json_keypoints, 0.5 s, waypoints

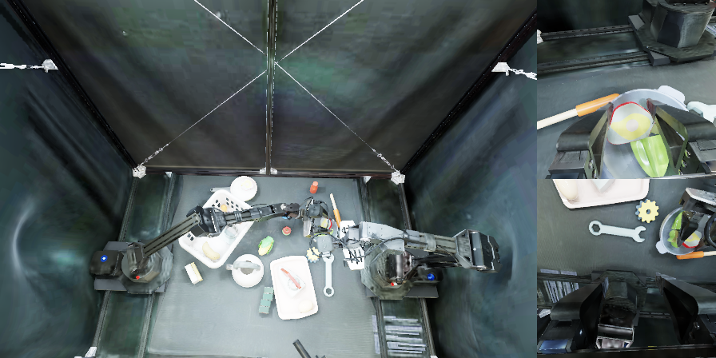R 21 -262 230, -2 4 -100, 99 11 -1, 60. L 174 -255 64, -13 -93 -35, -99 14 0, 42. Camera -228 1 1248, 45 0 -89, 2 -100 1
{"right": {"points": [22.8, -267.2, 349.4, -19.3, -266.6, 230.1, 60.5, -257.6, 229.0]}, "left": {"points": [190.2, -144.0, 106.0, 143.5, -250.8, 63.9, 204.8, -259.6, 63.8]}}

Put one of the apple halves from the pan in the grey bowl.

{"right": {"points": [22.2, -261.1, 342.4, -20.7, -264.9, 223.4, 59.5, -255.4, 221.6]}, "left": {"points": [190.9, -146.7, 113.4, 136.1, -251.4, 69.7, 212.2, -263.0, 69.9]}}
